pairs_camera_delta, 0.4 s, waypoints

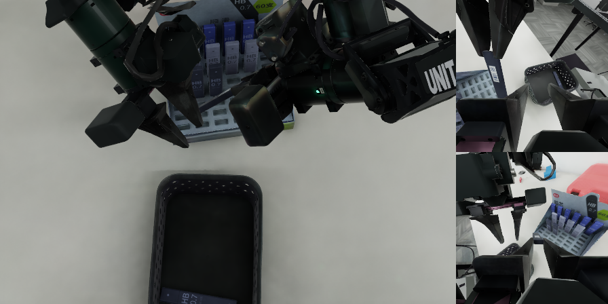R 20 -78 747, -71 -1 71, 58 -58 57, 17. L -50 -28 753, 56 70 43, -43 70 -57, 32. Camera 838, 1 -40 -92

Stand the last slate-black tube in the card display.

R: position x=+21 y=-53 z=+21 rotation rx=-15.5 ry=+17.3 rz=+15.9 grip=-17 | L: position x=-2 y=+99 z=-11 rotation rx=+6.9 ry=-16.2 rz=+4.8 grip=+1
